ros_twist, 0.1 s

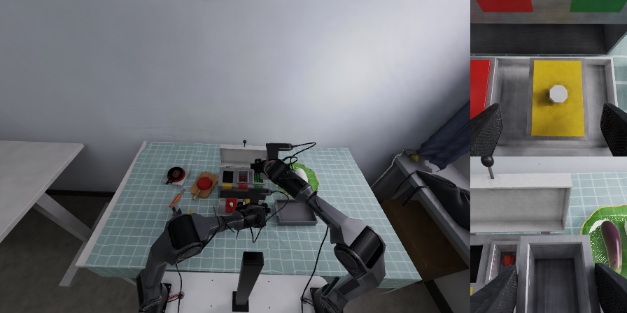R 408 -95 292, 73 -2 -68, -2 -100 2, 60. L 325 -43 95, 60 1 -80, -1 -100 -1, 78. Camera -110 38 865, 70 0 -71, 2 -100 2

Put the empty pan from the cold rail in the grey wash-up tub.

right_twist: {linear: {x: -0.028, y: -0.131, z: -0.010}, angular: {x: 0.00, y: 0.00, z: 0.00}}
right_gripper: {position: 0.054}
left_twist: {linear: {x: 0.007, y: 0.012, z: 0.004}, angular: {x: 0.00, y: 0.00, z: 0.00}}
left_gripper: {position: 0.078}
